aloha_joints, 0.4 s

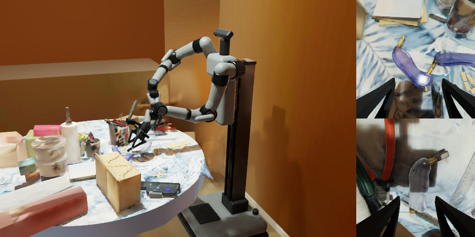R joints -55 48 -74 -98 -48 -37 -57, 375 -138 64, 0 -1 -100, 6 100 -1, 53. L joints 2 -13 -3 -106 -8 64 7, 585 141 84, 70 7 -71, 8 -100 -1, 69. Camera 908 1767 825, -32 -88 -34, -94 34 0
[0.028, -0.223, -0.056, -1.842, -0.144, 1.111, 0.126, 0.76, -0.959, 0.846, -1.290, -1.710, -0.841, -0.643, -1.000, 0.59]

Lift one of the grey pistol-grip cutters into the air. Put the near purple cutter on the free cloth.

[0.034, -0.335, -0.004, -1.740, -0.183, 1.000, 0.219, 0.97, -0.918, 0.813, -1.285, -1.666, -0.872, -0.626, -0.983, 0.61]
